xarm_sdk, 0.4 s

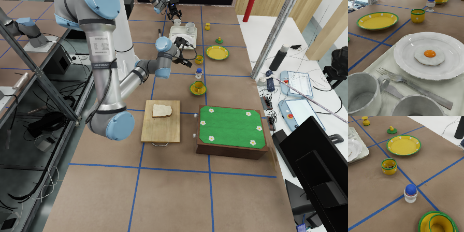R 427 -191 253, 39 51 -77, 81 -59 1, 87. L 352 626 91, 36 -65 -66, -88 -47 -2, 72. Camera 400 -1124 1003, -2 57 -82, 100 5 0
right.set_servo_cartesian([426.6, -191.2, 253.3, 179.3, -40.0, 54.1])
right.set_gripper_position(844)
left.set_servo_cartesian([351.6, 625.9, 91.0, -178.2, -48.4, -63.3])
left.set_gripper_position(699)

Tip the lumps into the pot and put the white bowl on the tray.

right.set_servo_cartesian([426.6, -191.3, 253.5, 179.3, -40.0, 54.1])
right.set_gripper_position(850)
left.set_servo_cartesian([344.0, 637.4, 33.7, -180.4, -49.9, -61.1])
left.set_gripper_position(312)
